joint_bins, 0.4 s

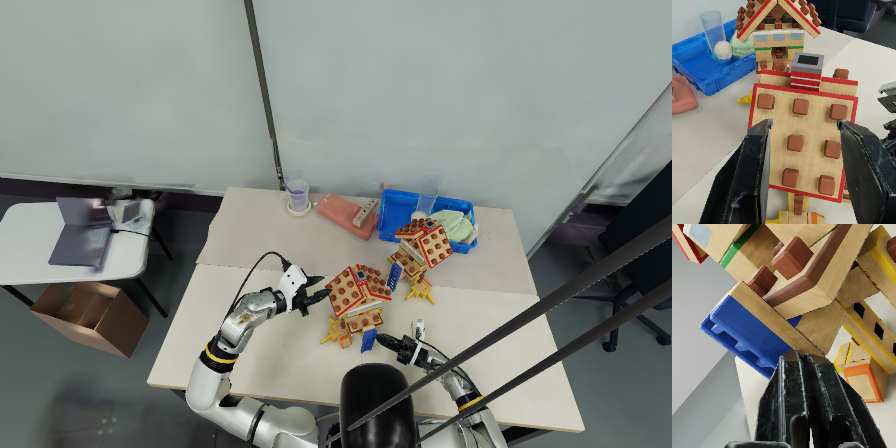R joints -5 -46 11 -13 81 30 35, 268 -57 129, 44 90 -2, 63 -32 -71, 3. L joints -58 83 -9 -12 -92 53 -29, 304 93 330, 53 -81 -25, -84 -55 -1, 31. Camera -103 78 1016, 66 -1 -75, 2 -100 3

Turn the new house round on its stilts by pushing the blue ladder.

131 140 138 108 124 125 105 5 128 128 128 128 128 128 128 93
